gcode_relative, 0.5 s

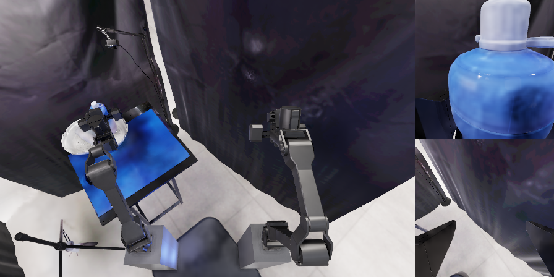R 349 -245 288, 76 1 -64, 0 -100 -2, 85. L 568 514 154, 91 42 -5, 42 -91 0, 59. Camera -128 -12 951, 55 0 -84, -1 -100 -1

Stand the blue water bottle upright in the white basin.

T2 G91 G1 X-0.3 Y0.0 Z-8.5 A0.0 B0.0 C0.0 S48.6
